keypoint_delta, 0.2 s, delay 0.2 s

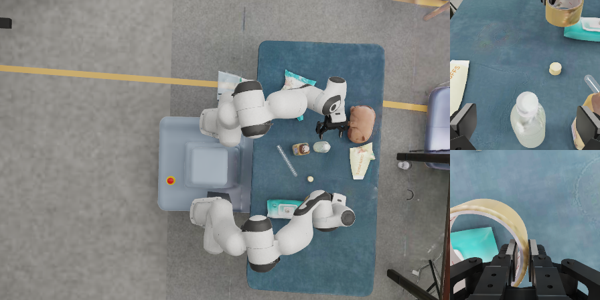R 570 1883 -303, -3 100 0, 96 3 -28, 10. L 573 1770 58, 13 67 -73, -99 6 -12, 85. Camera 2014, 3 100 0, 100 -3 0

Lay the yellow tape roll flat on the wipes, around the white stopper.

R438488479517501497498499502 L570499464492513520485518510
